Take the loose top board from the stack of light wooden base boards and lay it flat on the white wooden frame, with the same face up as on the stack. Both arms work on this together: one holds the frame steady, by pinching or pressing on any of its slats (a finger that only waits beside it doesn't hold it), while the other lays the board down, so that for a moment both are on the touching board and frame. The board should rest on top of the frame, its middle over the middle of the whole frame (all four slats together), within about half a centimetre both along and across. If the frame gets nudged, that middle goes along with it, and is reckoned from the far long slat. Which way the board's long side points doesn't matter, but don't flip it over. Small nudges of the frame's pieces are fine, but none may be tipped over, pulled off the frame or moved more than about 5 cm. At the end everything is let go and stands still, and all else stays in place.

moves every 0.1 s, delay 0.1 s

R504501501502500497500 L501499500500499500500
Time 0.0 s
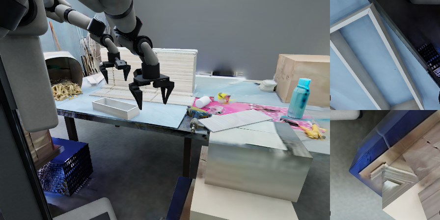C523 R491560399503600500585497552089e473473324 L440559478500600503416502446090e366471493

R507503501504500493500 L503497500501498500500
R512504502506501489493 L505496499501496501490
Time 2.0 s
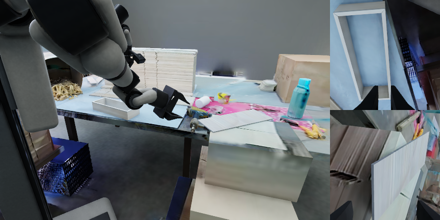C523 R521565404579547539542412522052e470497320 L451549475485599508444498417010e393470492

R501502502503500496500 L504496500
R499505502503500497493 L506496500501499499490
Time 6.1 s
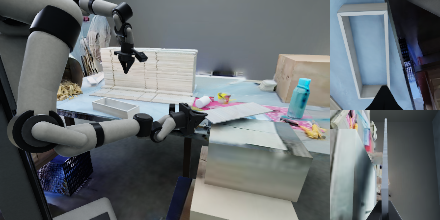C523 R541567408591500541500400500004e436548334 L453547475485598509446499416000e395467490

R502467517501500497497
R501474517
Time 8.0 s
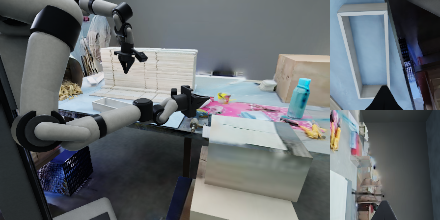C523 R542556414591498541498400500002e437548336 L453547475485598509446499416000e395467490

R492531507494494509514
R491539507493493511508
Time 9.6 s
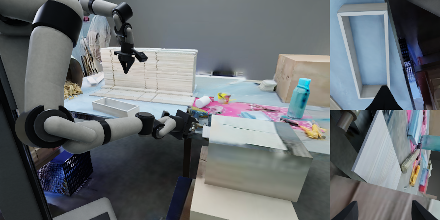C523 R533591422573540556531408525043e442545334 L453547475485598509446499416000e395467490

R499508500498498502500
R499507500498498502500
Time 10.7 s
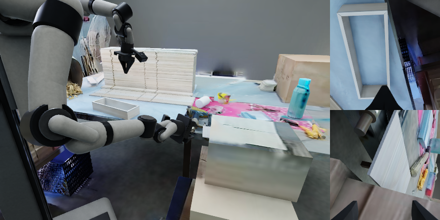C523 R534598422572541556533409524043e444546338 L453547475485598509446499416000e395467490

R513519514510506492491
R514516515509505494490
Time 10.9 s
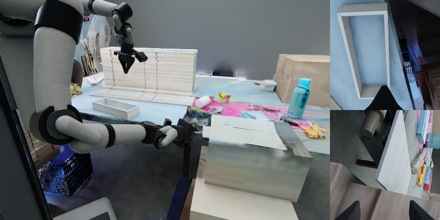C523 R536603424576534555529406517034e444548345 L453547475485598509446499416000e395467490

R514509514507504495495
R518500509505503495500
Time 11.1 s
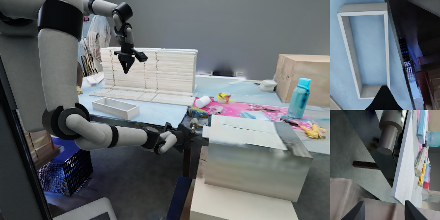C523 R538607427578529555527405512030e446549352 L453547475485598509446499416000e395467490

R516498508503502496500
R514498507e504500522
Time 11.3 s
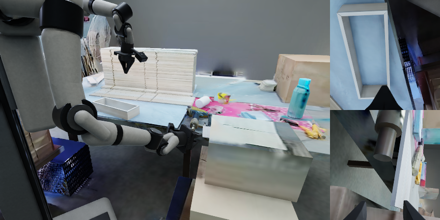C523 R540607429579527555526404510030e447549356 L453547475485598509446499416000e395467490

R513499507e503500521
R512500507
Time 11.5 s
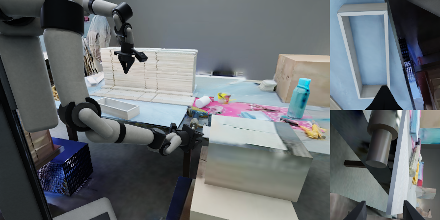C523 R543607430580526554524404510030e449548361 L453547475485598509446499416000e395467490

R511500508
R514497506
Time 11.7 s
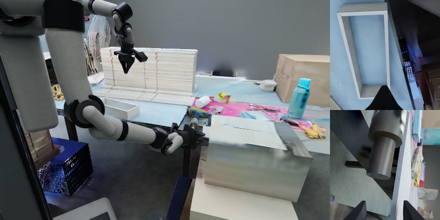C523 R544608432580527554525404510030e451547365 L453547475485598509446499416000e395467490

R514496506
R508496505501500499470e504497514
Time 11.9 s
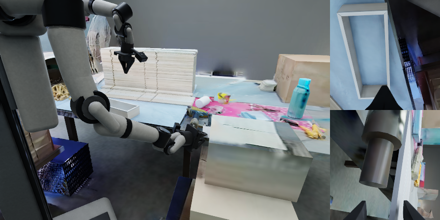C523 R547608433580526554525404510030e453546368 L453547475485598509446499416000e395467490

R504496502501500499470e498501506
R500500500501500500486
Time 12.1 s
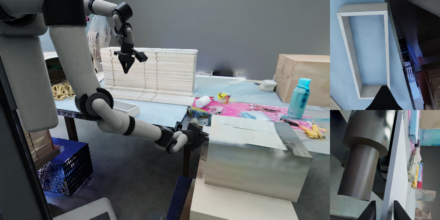C523 R550605434581523555522403508007e454545370 L453547475485598509446499416000e395467490

R496508498499500502494
R495509497499500502494
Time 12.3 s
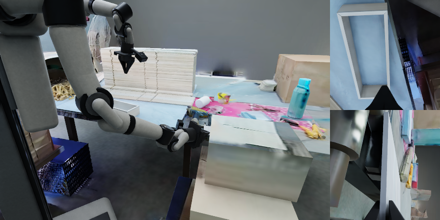C523 R550604434581523555522403508006e454545370 L453547475485598509446499416000e395467490

R495509497499500502494
R496501498501500499494
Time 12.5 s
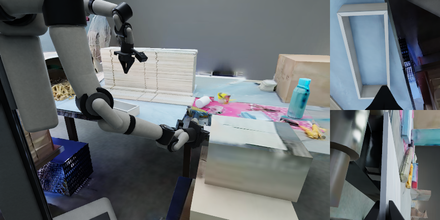C523 R550604434581523555522403508006e454545370 L453547475485598509446499416000e395467490

R496492499503501496494
R498482500504501493494
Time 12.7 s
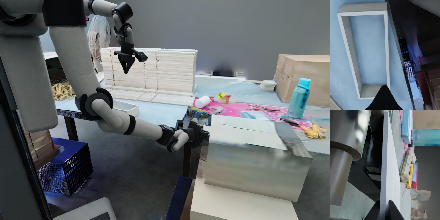C523 R548604434581521555521402506006e452546370 L453547475485598509446499416000e395467490

R502476500504501491495
R504467503504500488496e479510511
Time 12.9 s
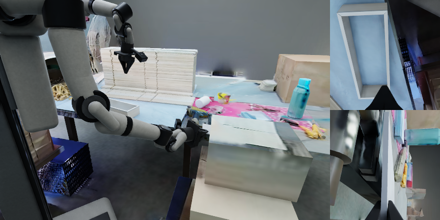C523 R548600435582515556515401505004e449548370 L453547475485598509446499416000e395467490

R503462506504500487496
R499456515504497489497
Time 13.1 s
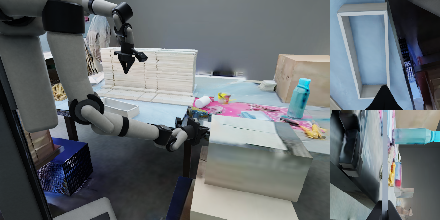C523 R548596434583510555509400504004e445550372 L453547475485598509446499416000e395467490

R499453516504496490497
R496452517502495493497
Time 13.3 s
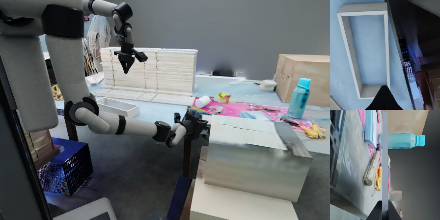C523 R548587438582503558503400500004e442551372 L453547475485598509446499416000e395467490

R492453519501493496497
R489454519501492497497
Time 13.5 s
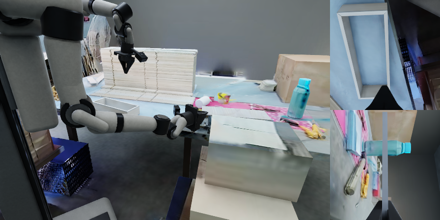C523 R546580441580502561502400500004e440552371 L453547475485598509446499416000e395467490

R490454517501493497497e496502483
R492461514501495498497e501501486
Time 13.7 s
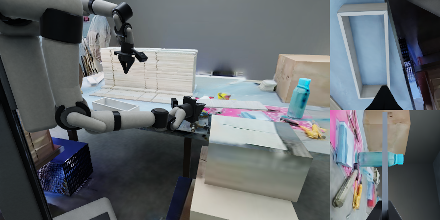C523 R543570446575501566501400500004e437553368 L453547475485598509446499416000e395467490

R496469509501496498497
R500482502
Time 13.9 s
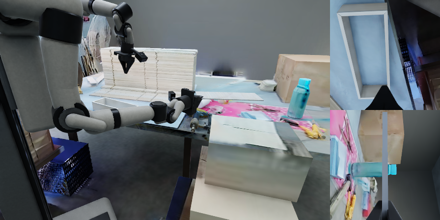C523 R542565448573501568501400500004e437553366 L453547475485598509446499416000e395467490

R500489501
R500492502
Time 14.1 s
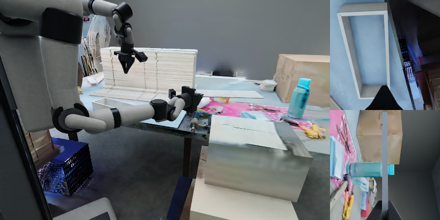C523 R542565448573501568501400500004e437553366 L453547475485598509446499416000e395467490

R500491502
R500491502
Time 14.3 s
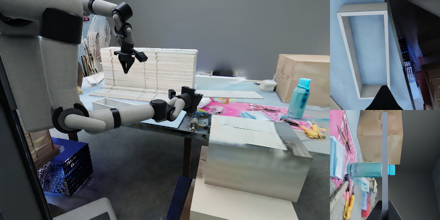C523 R541565448573501568501400500004e437553366 L453547475485598509446499416000e395467490

R501492501
R501495500
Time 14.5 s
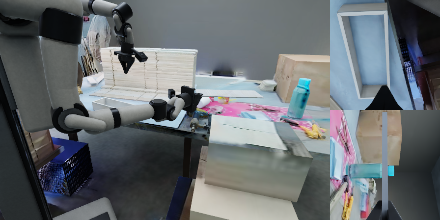C523 R541564448573501569501400500004e437553365 L453547475485598509446499416000e395467490

R501496500
R501496500
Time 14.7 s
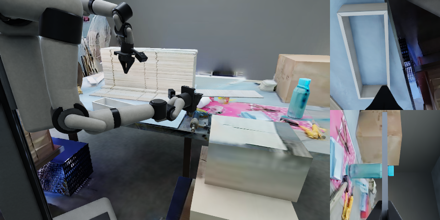C523 R541564448573500569501400500004e437553365 L453547475485598509446499416000e395467490

R501497500
R500498500
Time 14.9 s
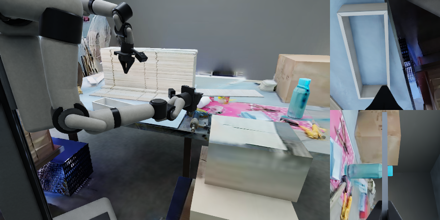C523 R541563448573500569500400500004e437553365 L453547475485598509446499416000e395467490

hold
hold
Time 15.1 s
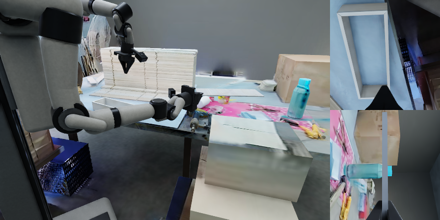C523 R541563449573500569500400499004e438553365 L453547475485598509446499416000e395467490

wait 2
R493503506499498499497e499500499
R473511521498492499497e496501496
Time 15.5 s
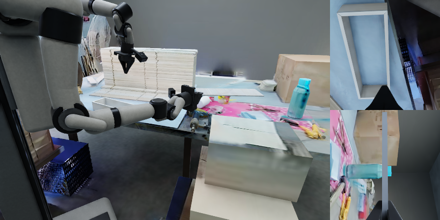C523 R541563449572499569500400499004e438553365 L453547475485598509446499416000e395467490

R444524539496484500497e491502492
R413536551494476500497e487503488
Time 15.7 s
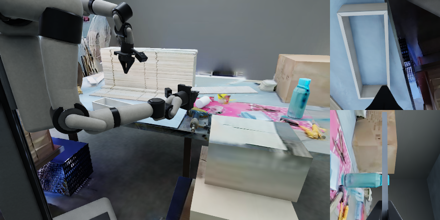C523 R531564458564498577497400500004e436553364 L453547475485598509446499416000e395467490

R386546551493470501497e482503484
R366548544494467503497e481503482
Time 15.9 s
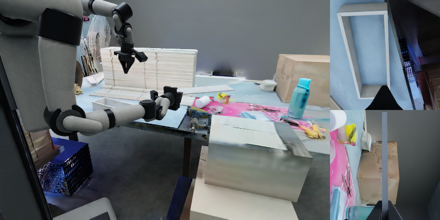C523 R507572470546501589497400503004e434554361 L453547475485598509446499416000e395467490

R354544531495467504497e480501480
R350537517497467504497e480500480
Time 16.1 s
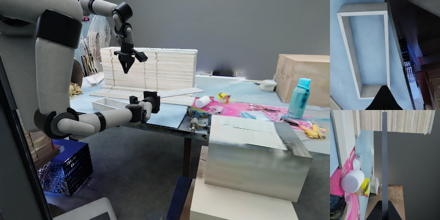C523 R476579477522504597498400505004e430554357 L453547475485598509446499416000e395467490

R358529502498469505497e481499482
R377520491498474505497e484498483
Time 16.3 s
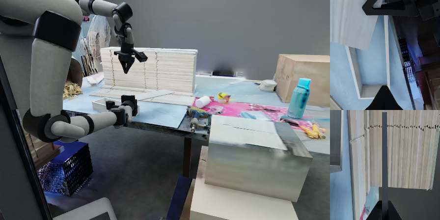C523 R446585479499505600500400505004e426554354 L453547475485598509446499416000e395467490

R405511487499480505497e488498487
R444507489500488503497e493499492
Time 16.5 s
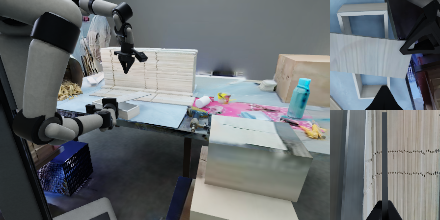C523 R424586476483505598503400506004e424553351 L453547475485598509446499416000e395467490

R480505494499496501497e497500497
R498504498
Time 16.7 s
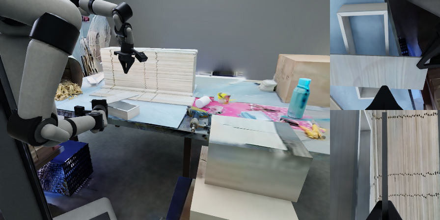C523 R419587474479505598504400506004e423553350 L453547475485598509446499416000e395467490

R500504499
R501503500
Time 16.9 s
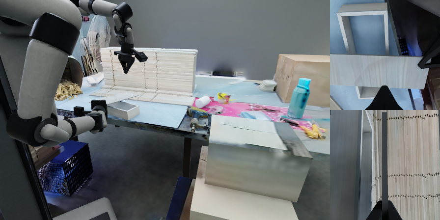C523 R419587474479505598504400506004e423553350 L453547475485598509446499416000e395467490

R502503500
R501503500
R501502500
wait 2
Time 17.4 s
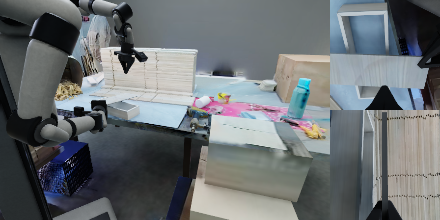C523 R419587474479506598504400506004e423553350 L453547475485598509446499416000e395467490

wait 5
L503509504501500499500e500508502
L510533512500501495500e499521505
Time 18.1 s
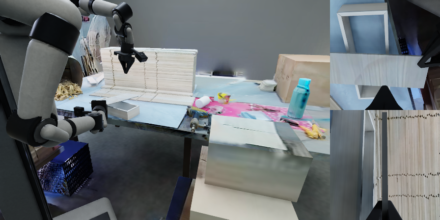C523 R419587474479506598504400507004e423553350 L453548475485598510446500416000e395469491

L515563521499502490500e495537508
L510582525500502489500e491548508
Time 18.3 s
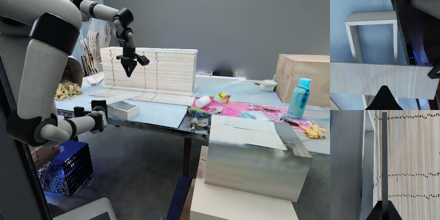C523 R419587474479506598504400507004e423553350 L459559479495599509443505418000e395475492

L496588523501501491500e487550505
L488578514500502493500e487543502
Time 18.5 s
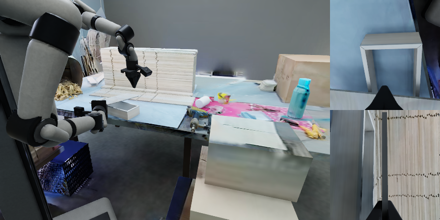C523 R419587474479506598504400507004e423553350 L460576484503599511443511419000e393484493

L488551507500502496500e489527501
L492521504e495511500
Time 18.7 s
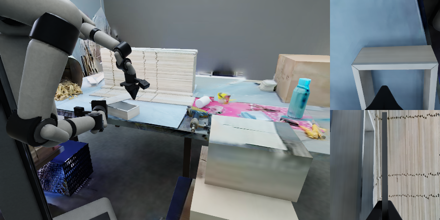C523 R419587474479506598504400507004e423553350 L458586485506599510442512419000e391489493

L498504503
L501499502
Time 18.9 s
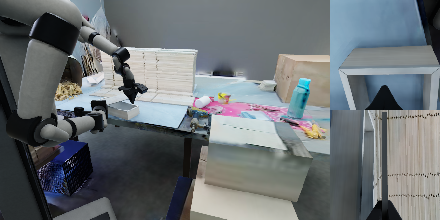C523 R419587474479506598504400507004e423553350 L457590485506599510442512420000e390492493

L501499502
L500499502
L500499502
L500499502
L500499502
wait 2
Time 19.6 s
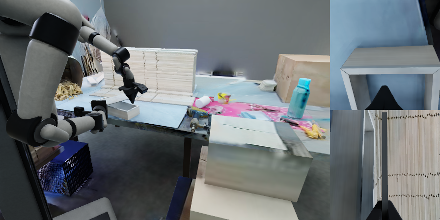C523 R419587474479506598504400507004e423553350 L457590485506599511442512420000e390491493

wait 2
R500503499501497500497 L501508501500499499500
R500506499501494500497 L501517502
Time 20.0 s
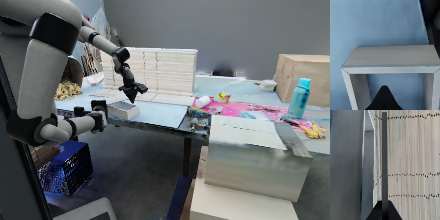C523 R418588474478506597504400507004e424553350 L457590486507599511442513420000e390492493

R501505499501495500497 L500515500
R504502502502497499497 L499513495
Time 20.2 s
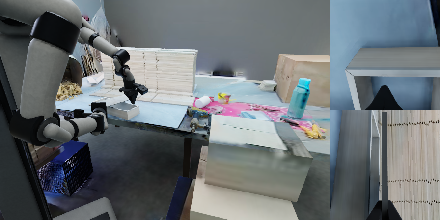C523 R418590473474507596503400508004e425553351 L456594488506599512443514419000e390493493

R501503502502496500497 L502512493
R501505501501497500497 L499513493
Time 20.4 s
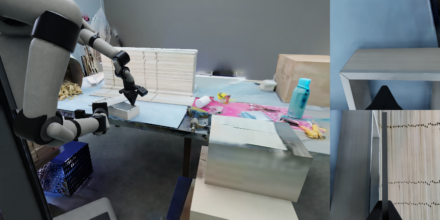C523 R418591473471506596503400507004e426553352 L457595487507599512443514419000e390495492

R503502501 L495511493
R502500502 L496508493
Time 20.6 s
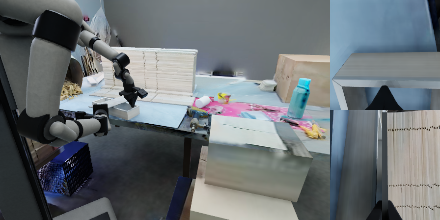C523 R418592473471506595503400507004e427553353 L456597487507599512443514419000e390496492

R501500502 L496507493
R501500502 L495507493
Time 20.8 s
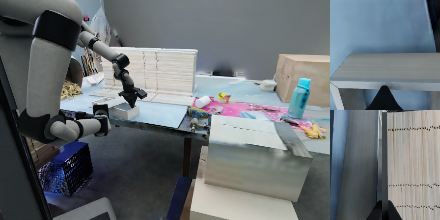C523 R418593473471506595503400507004e427553353 L456597487508599513443515419000e390496492

R501499502e496501504 L495507493
R501501502e493502504 L495507493
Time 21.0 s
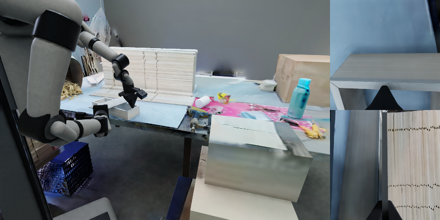C523 R419593473470506595502400507004e426553353 L456597487508599513443515419000e390497492

R500503501 L496506493
R497504500 L496506493
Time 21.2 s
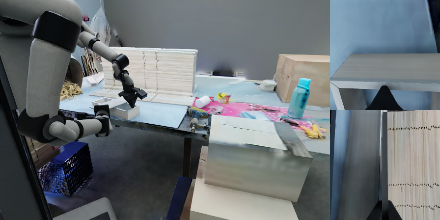C523 R419593474471506595502400507004e425554354 L456597487508599513443515419000e390497492

R498503500 L495506493
R499502500 L495506494
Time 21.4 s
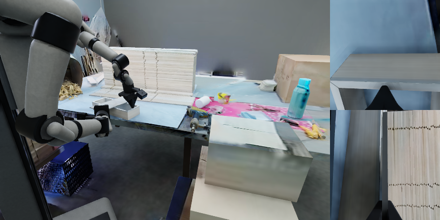C523 R419593474471506596502400507004e424554354 L456597487508599513443515419000e390497492

R499502500 L496506494
R499502500 L496506493
